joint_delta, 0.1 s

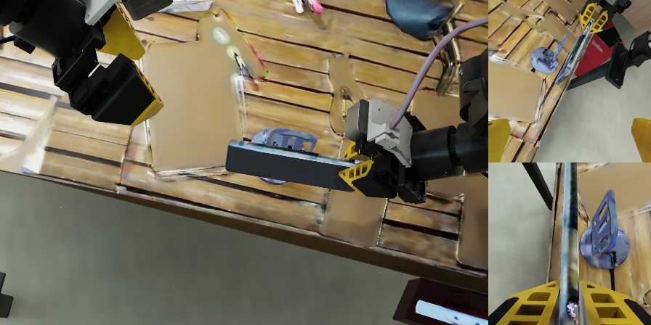R joints 1 90 60 -68 -44 -89, 232 -190 124, -12 70 -71, 99 1 -16, 11. L joints -24 86 79 -61 48 19, 247 69 244, -6 -78 -63, -77 -36 52, 94. Camera 0 3 846, 28 -8 -96, 17 -98 13

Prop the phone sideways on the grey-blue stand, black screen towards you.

R495534473528464497489 L500500500500500500501
